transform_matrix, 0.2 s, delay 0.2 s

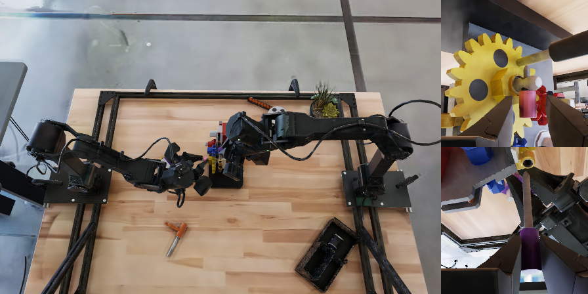R 44 14 233, 16 60 -79, -97 25 -1, 11. L 69 79 89, 58 -60 -55, 73 68 2, 19. Camera -300 14 1030, 41 1 -91, 1 -100 0
right matrix: -0.192 -0.968 0.164 0.044 -0.763 0.252 0.596 0.014 -0.618 -0.010 -0.786 0.233; gripper: 0.011
left matrix: -0.362 0.730 0.580 0.069 0.410 0.683 -0.604 0.079 -0.837 0.020 -0.547 0.089; gripper: 0.019

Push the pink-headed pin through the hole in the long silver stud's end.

right matrix: -0.192 -0.968 0.164 0.044 -0.763 0.252 0.595 0.014 -0.617 -0.011 -0.787 0.233; gripper: 0.000
left matrix: -0.361 0.728 0.582 0.067 0.401 0.685 -0.608 0.082 -0.842 0.014 -0.539 0.094
